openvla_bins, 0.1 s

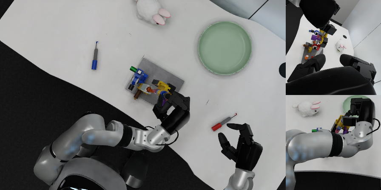R 238 100 1073, -60 -66 45, 50 -75 -44, 28, tips -10 56 134, -11 93 132, -47 33 64. L 72 0 1107, -32 -80 50, 95 -27 19, 28, tips 6 63 125, 8 99 131, 44 39 55. Camera 1392, 0 -7 -100

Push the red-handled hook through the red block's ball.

133 127 138 122 144 131 70 128 128 128 128 128 128 128 128 128 129 132 125 128 128 128 94 128 128 128 128 128 128 128 128 128
